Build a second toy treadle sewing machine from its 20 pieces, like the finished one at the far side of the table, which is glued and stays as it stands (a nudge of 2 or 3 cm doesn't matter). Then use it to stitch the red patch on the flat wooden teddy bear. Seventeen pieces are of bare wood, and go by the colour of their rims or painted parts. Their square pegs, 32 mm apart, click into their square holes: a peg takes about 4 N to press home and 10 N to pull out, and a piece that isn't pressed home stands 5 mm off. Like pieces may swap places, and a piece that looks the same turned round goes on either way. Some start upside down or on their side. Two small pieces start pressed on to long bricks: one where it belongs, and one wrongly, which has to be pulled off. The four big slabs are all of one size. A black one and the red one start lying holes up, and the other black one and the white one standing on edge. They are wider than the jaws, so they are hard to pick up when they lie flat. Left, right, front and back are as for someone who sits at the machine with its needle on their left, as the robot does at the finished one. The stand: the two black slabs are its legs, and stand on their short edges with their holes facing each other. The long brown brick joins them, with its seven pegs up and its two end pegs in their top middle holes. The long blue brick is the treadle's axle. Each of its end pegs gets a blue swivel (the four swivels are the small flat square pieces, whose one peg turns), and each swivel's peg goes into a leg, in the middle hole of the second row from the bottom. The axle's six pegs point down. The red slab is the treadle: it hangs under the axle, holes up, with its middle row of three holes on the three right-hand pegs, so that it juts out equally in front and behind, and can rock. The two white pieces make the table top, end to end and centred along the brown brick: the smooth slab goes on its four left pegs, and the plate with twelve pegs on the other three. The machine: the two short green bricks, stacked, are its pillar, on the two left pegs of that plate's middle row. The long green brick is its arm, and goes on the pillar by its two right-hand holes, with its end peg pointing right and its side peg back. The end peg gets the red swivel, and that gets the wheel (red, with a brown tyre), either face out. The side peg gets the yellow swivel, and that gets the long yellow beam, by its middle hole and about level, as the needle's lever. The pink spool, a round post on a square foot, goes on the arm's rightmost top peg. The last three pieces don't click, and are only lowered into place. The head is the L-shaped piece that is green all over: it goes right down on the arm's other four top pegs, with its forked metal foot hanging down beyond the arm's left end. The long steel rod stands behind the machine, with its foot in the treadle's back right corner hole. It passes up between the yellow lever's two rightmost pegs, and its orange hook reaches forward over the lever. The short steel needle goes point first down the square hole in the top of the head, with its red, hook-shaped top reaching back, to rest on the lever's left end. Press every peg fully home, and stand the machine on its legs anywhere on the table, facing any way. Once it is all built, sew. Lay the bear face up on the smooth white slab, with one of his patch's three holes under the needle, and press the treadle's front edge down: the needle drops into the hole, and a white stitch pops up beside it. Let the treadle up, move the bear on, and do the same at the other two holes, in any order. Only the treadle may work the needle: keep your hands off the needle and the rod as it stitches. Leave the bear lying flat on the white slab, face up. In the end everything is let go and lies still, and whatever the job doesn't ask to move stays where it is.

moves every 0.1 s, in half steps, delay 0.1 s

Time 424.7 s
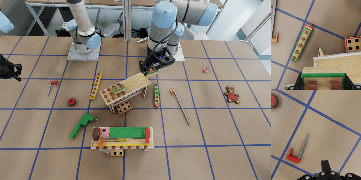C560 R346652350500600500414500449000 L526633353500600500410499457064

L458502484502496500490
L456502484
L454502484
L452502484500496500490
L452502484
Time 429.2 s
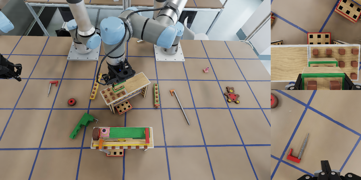C560 R346652350500600500414500449000 L485639340499600500415499448064

L494512498
L494512498
L496510498
L496508498
L498506498
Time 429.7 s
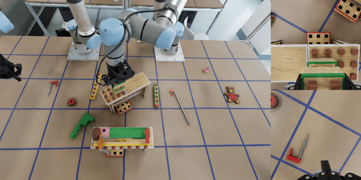C560 R346652350500600500414500449000 L484640340499600500415499448064

L498506498
L498504498
hold
hold
hold
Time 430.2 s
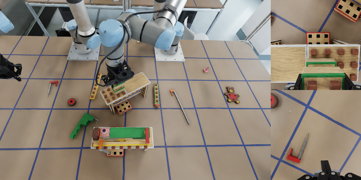C560 R346652350500600500414500449000 L484641339499600500415500448064

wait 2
L502500500
L500502500
L500504502
L500508502
L502508502
L500508502
L500508502
L500506500
L500506500
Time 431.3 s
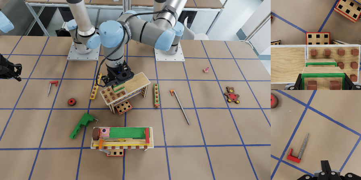C560 R346652350500600500414500449000 L484642339499600500415499448064

L500506500
L500508500
L500508502
L500508502
L502508502
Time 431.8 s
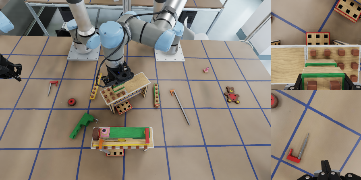C560 R346652350500600500414500449000 L484643339499600500415499448064

L500508502
L500508500
L500508500
L500510500
L500508500
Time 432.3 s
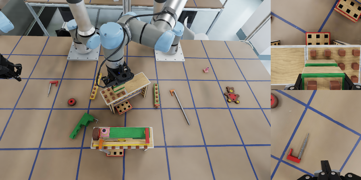C560 R346652350500600500414500449000 L484644339499600500415499448064

L502506502
L502504502
hold
hold
hold
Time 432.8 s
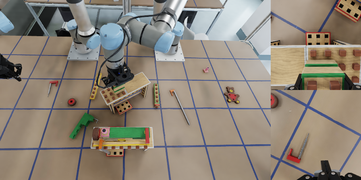C560 R346652350500600500414500449000 L484645340499600500415499448064

L500502500
L500504500
hold
L500506500
L500506500
L500506500
L500508500
L500508500
L500506500
L500508500
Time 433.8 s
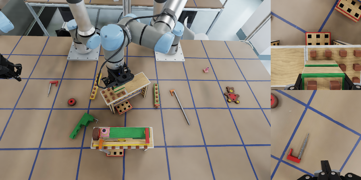C560 R346652350500600500414500449000 L484645340499600500415499448064

L500508500
L500508500
L500506500
L500504500
hold
